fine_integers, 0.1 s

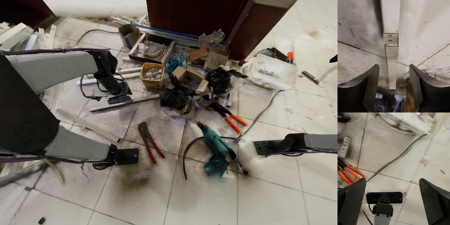R 273 -450 316, 48 -2 -87, -1 -100 1, 87. L 303 354 49, -2 -1 -100, 98 21 -2, 50. Camera 30 165 526, 35 -4 -94, -6 -100 3
27275,-44968,31603,30283,-167,7829,8700,30304,35433,4858,-19682,-24335,349,5019

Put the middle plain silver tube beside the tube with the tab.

27267,-44971,31617,30279,-170,7833,8700,29538,35675,4027,-19709,-24211,136,5052
